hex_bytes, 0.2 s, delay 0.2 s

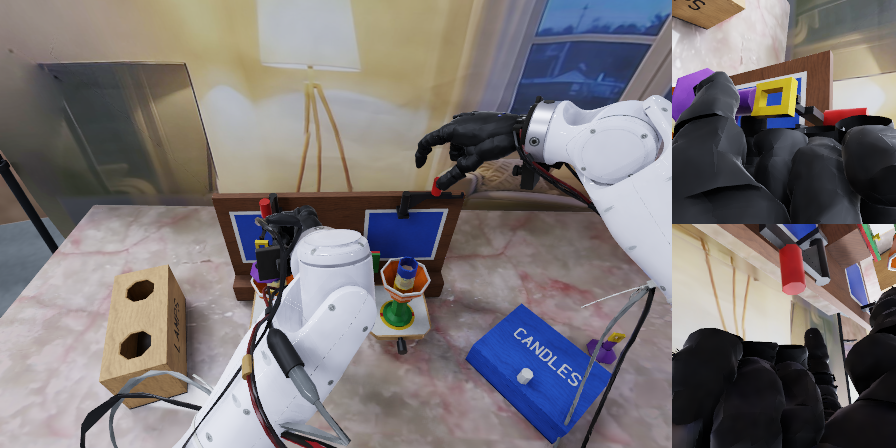R 161 353 481, -66 71 -24, 34 0 -94, 39, tips -21 -126 181, -18 -177 185, -18 -134 104, -4 -136 98, 14 -135 95. L -110 455 381, -60 80 0, 4 3 100, 10, tips 19 142 190, 15 164 178, 1 131 108, 14 131 99, 30 132 94. Camera 723, 0 70 71, 100 0 0

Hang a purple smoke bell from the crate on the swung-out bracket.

80080080080080080098F80080080080080080080080080080080080080080080080982B8088077F3807FFF800800800800800800800800800800800800800800800
